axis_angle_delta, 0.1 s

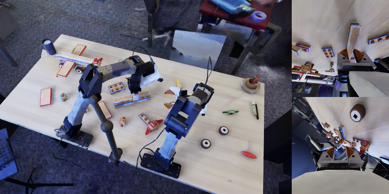R 310 -176 149, 15 86 -49, -73 -24 -64, 51. L 316 26 71, -9 14 -99, -82 -57 0, 31. Camera -246 -248 1037, 51 17 -85, 32 -95 0

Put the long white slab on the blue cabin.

right position: 0.0 0.0 0.0; gripper: 5.1
left position: -0.1 0.0 -0.2; rotation: -0.53 0.54 -0.66 0.6; gripper: 0.0
